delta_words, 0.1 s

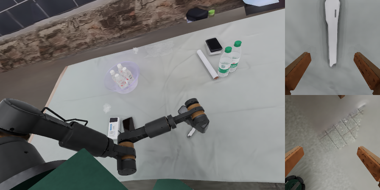R 484 876 -109, 25 91 32, 81 -1 -59, 72. L 50 772 283, 2 100 4, 71 1 -70, 56. Base. Head 36 59. Camera 833, -25 79 57, 95 31 0

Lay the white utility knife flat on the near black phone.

R right 0 tipaway 0 open 1 L right 6 down 22 away 8 tipnear 2 tipleft 1 close 10 B500500500 E499500
